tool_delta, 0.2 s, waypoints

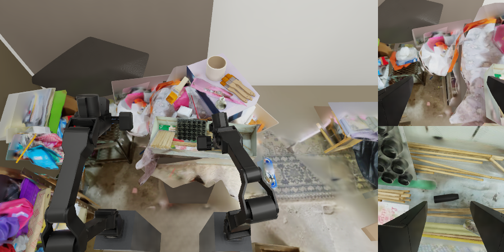R 137 866 422, 0 93 38, 100 -1 3, 48. L -275 674 439, 0 68 73, 100 1 -1, 86. Camera 864, 1 86 51, 100 -1 0

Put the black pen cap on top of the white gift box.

R502499511501497500501 L500500500500500500500
